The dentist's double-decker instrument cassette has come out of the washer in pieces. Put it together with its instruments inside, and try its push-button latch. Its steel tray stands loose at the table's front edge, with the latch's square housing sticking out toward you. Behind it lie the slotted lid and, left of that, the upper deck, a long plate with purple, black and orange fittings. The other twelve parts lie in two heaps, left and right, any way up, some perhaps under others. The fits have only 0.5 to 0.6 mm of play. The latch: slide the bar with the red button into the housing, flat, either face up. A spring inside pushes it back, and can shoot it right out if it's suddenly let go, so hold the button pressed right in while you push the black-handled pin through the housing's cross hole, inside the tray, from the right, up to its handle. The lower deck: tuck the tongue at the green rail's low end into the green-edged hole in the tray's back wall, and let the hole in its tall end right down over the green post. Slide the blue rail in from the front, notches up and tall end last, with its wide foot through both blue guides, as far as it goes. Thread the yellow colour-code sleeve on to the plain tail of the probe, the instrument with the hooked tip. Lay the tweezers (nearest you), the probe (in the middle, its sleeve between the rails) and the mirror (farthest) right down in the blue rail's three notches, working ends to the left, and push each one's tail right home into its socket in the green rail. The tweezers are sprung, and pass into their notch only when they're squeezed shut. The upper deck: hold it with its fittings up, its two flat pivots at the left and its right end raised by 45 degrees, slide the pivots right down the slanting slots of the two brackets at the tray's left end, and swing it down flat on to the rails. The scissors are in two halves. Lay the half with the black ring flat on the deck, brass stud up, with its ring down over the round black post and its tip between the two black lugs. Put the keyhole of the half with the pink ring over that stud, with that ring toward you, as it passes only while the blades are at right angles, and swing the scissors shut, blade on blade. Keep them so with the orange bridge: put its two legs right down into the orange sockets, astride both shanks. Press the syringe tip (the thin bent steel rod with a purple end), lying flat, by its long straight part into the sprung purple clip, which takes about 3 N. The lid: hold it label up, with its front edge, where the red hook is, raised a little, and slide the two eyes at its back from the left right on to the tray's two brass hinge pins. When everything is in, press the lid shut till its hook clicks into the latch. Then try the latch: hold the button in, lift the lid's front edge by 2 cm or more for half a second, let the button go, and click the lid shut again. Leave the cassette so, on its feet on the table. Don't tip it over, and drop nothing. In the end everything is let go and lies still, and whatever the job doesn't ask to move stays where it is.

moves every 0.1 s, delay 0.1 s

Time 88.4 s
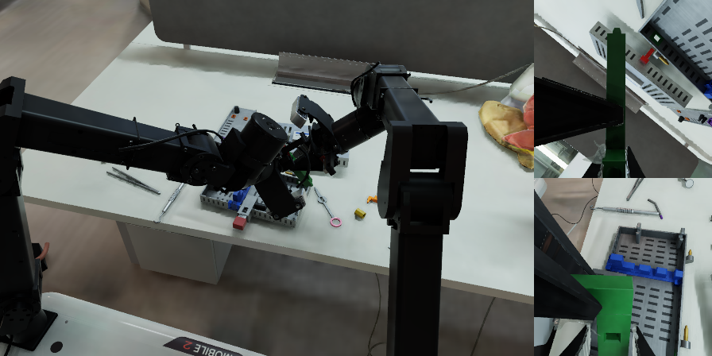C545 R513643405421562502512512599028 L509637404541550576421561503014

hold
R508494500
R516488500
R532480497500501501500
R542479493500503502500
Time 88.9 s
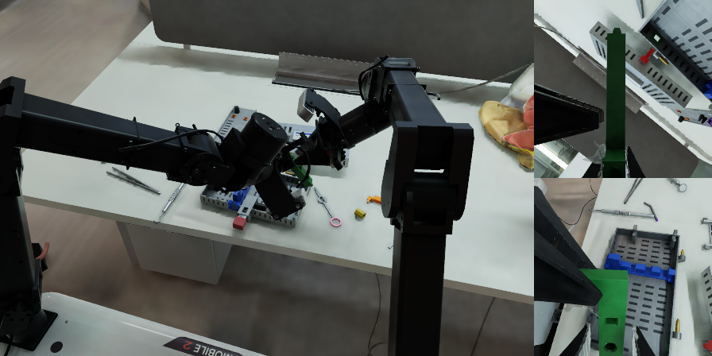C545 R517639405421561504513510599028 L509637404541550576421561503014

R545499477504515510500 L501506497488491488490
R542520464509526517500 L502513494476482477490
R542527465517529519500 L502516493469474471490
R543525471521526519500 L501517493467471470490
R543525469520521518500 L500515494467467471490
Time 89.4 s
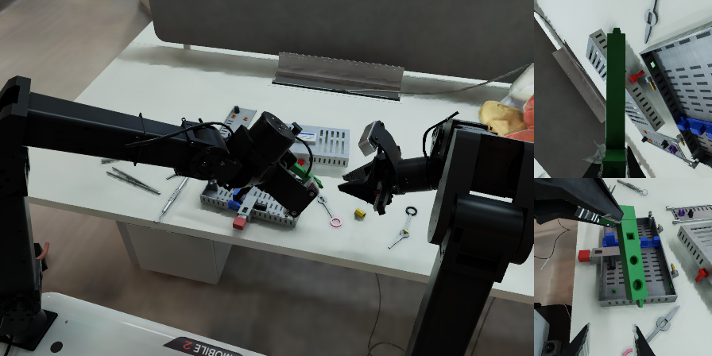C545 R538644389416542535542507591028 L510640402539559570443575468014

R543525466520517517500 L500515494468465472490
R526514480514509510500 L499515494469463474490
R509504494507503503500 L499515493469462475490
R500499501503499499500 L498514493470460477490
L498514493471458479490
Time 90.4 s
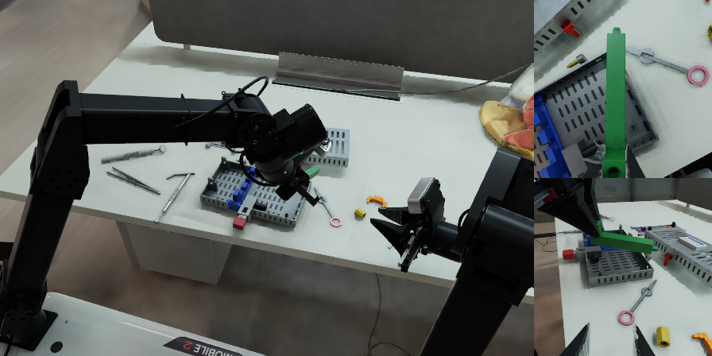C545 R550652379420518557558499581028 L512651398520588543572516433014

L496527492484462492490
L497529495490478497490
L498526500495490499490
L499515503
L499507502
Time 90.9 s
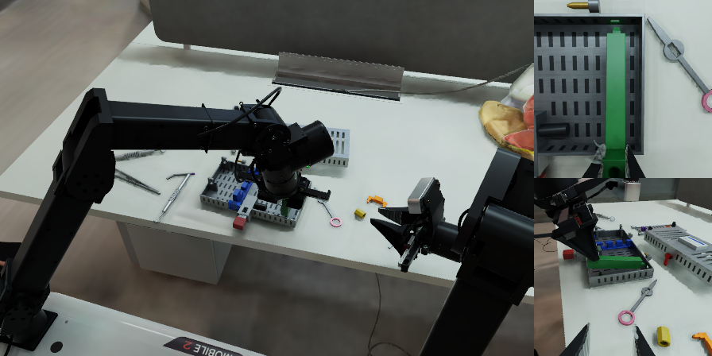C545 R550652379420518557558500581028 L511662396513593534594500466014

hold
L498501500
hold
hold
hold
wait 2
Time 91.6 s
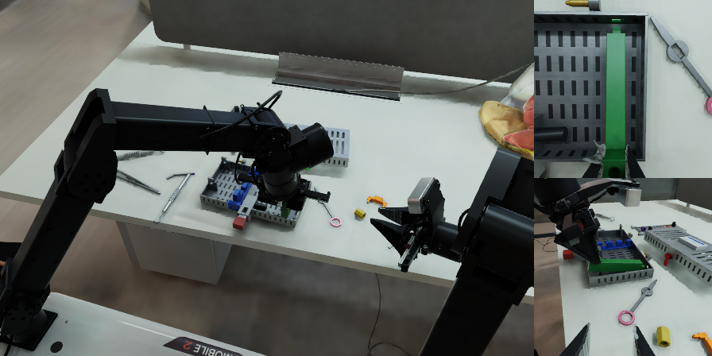C545 R550652379420518557558500581028 L511663396512593534594500466014

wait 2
L500501501
L501501502501500499490
L501502503502500498490
L502502504502499497490
L501500503
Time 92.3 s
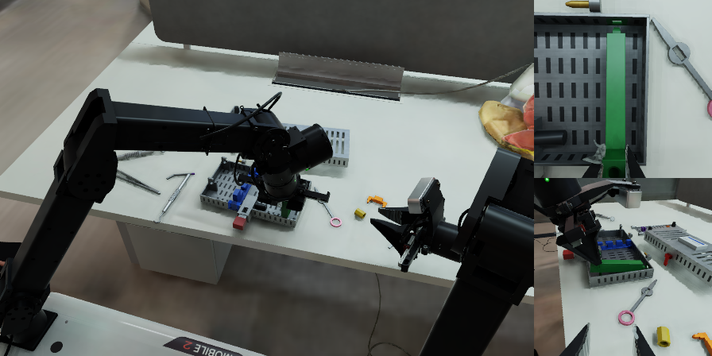C545 R550652379420518557558500581028 L512664397513593535594499467014

L500498501
L500498500
L500498500
L500498500
L500498500
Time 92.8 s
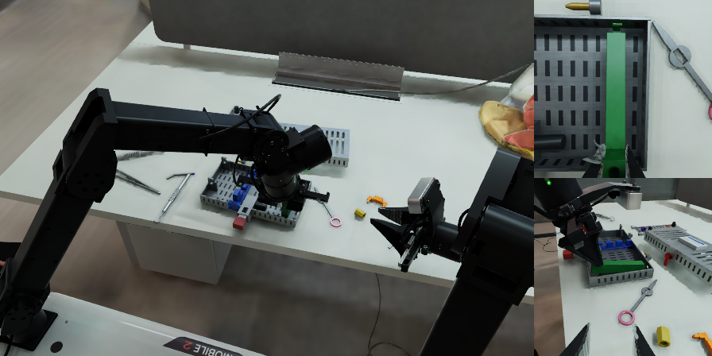C545 R550652379420518557558500581028 L512665397514593535594499467014

hold
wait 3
L501500501
L502500503
L502500504
L501502505
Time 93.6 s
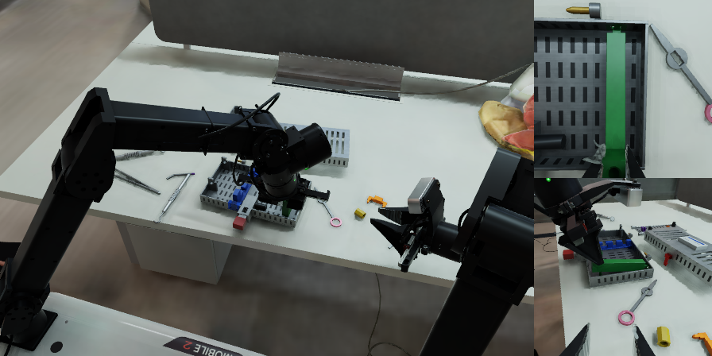C545 R550652379420518557558500581028 L512664397515592536594498467014

L502503506
L503504506
L502503507
L502503506502500499490
L502503504503500499490
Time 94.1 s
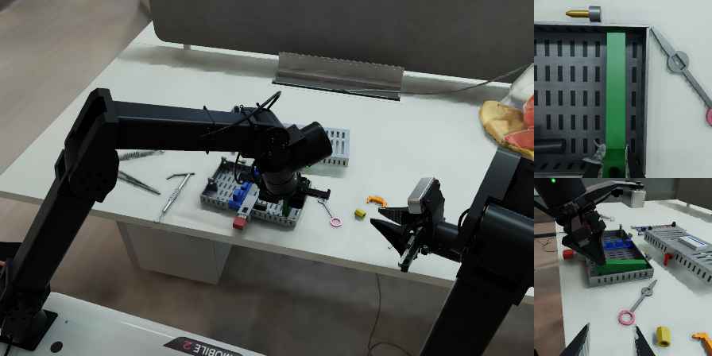C545 R550652379420518557558500581028 L512664398514593535594498467014

L501502503504499499490
L500501501503500500490
L500501500503500500490
L500502500503500499490
L500502500503500499490
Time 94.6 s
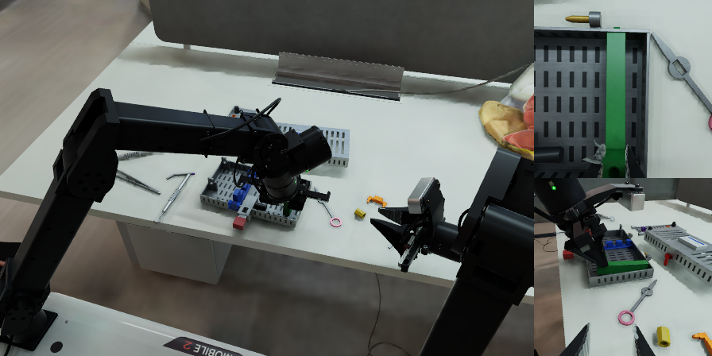C545 R550652379420518557558500581028 L512666399515591539594498467014

L500502500503500499490
L500502500504499499490
L500503500504499499490
L500503500505500499490
L500504500505499498490
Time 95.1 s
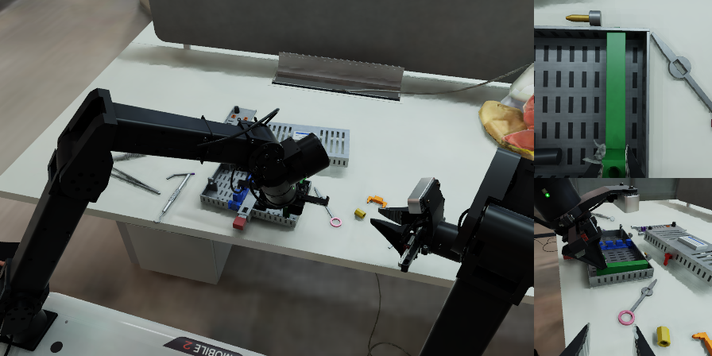C545 R550652379420518557558500581028 L512667399517588544594498467014

L500504500505499498490
L500502500503499499490
hold
hold
hold
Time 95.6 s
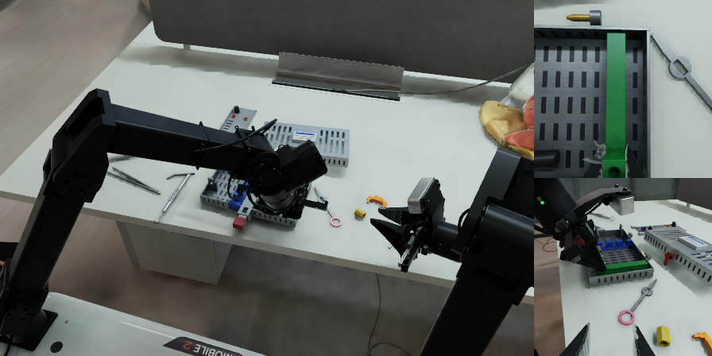C545 R550652379420518557558500581028 L512668399518586547594498467014

L500501500501499500514
L500501500500499500512
L500501500500500500509
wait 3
R479502499491505490500 L498492495
R459504498483510479500 L496483490
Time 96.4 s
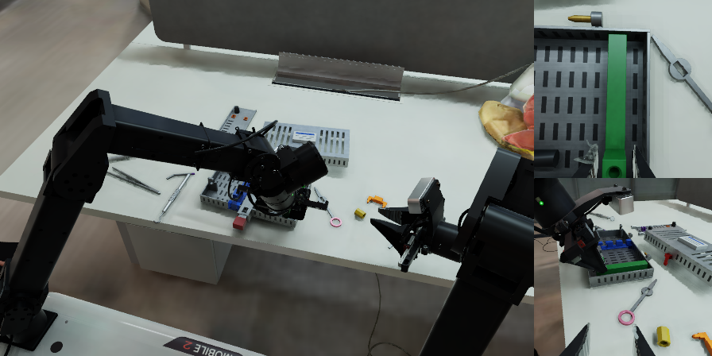C545 R549652378420521557558500581028 L512667399518586548595498468024

R452501504486519477500 L480476491499508507500
R455503505490528481500 L465473496499516514500
R456502505498535492500 L448484507497526523500
R457498506507539499500 L438496516496533528500
R460495507513540511500 L433503519493538529500
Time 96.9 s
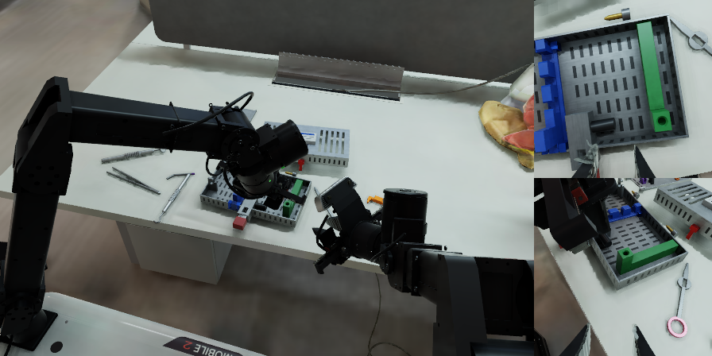C545 R523656376450550570578492561028 L498658399512589544585514448024

R462489508518540519500 L435503518491541527500
R481486508515527516500 L437503518489542523500
R499482508511515510500 L438506517487543520500
R505486506506507505500 L438507516486544516500
R502493502503503502500 L438507516485544513500
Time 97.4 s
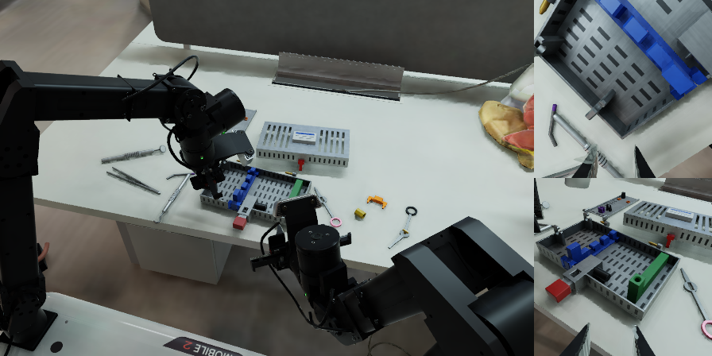C545 R510655377476534591596497527028 L467660409499596526533525409024

R501495502502501502500 L439506516485545509500
R502495502502501502500 L440507516485545506500
R501496501 L441506515486545502500
R500497501 L441506516486545500500
R500498501 L466504508490530498500
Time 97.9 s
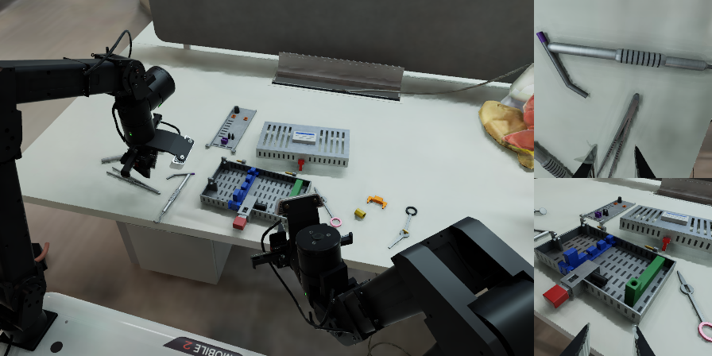C545 R511654377476532592597498525028 L436662420497600507470506405024

L491503499494516498500
L506501494497507497500
L505501496497503498500
L503501496498501498500
L503501496
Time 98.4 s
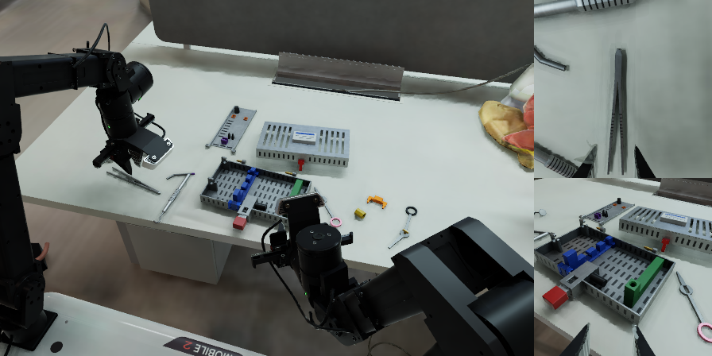C545 R511654377477531592597498525028 L430663421499600502452502412024

L502501497
L501500498
hold
hold
hold
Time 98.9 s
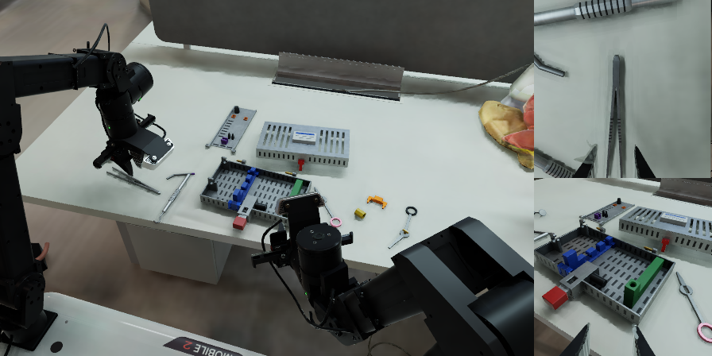C545 R511654377477531592597499525028 L430663421500600501452501412024

L501509500500501500500
L501516501500502501500
L501518503
L501514503501502500500
L501512503
L500510503
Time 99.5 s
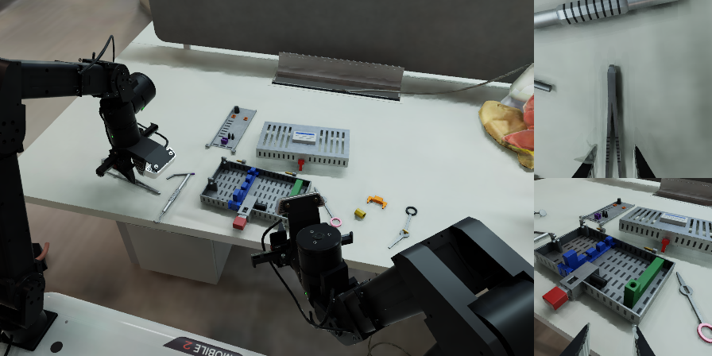C545 R511654377477531592597499525029 L431669420500600500450500414024

L500510502
L500509502
L500507502
L500507502
L499509501
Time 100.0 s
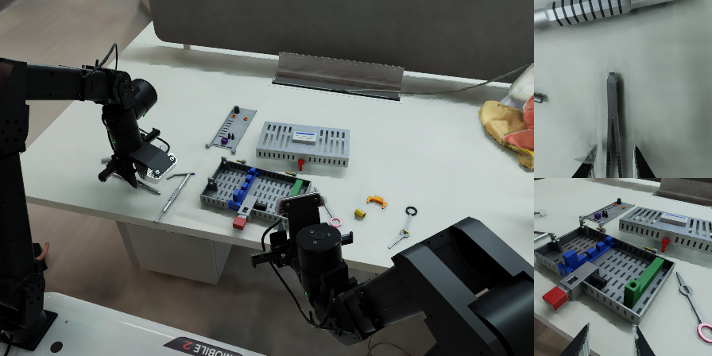C545 R511654377477531592597499525029 L431672421500600501449501414024

L499507501
L500504502
L500502502
L500502502
L500502502
L500502502500500501475
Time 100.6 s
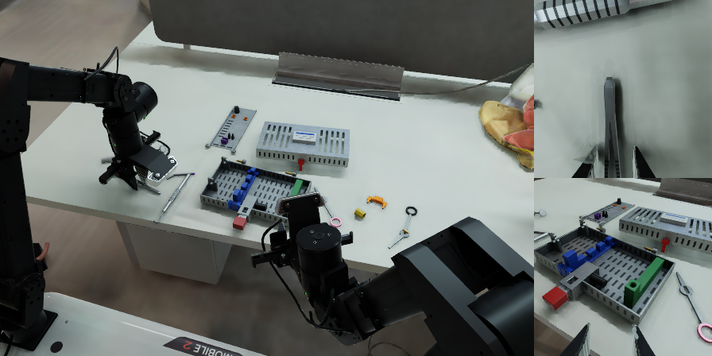C545 R511654377477531592597499525029 L431674420500600501449501414024

L500502502500500501475
L500502502500500500488
L500502502
L500501502
hold
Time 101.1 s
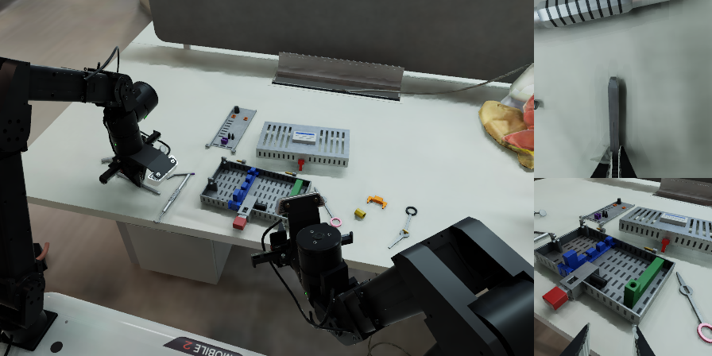C545 R511654377477531592597499525029 L431674421500600500449500414005

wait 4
L500493500
L500485500
L510471497500499500496
L519461494
L542466488500497500496
L556477483499494501496
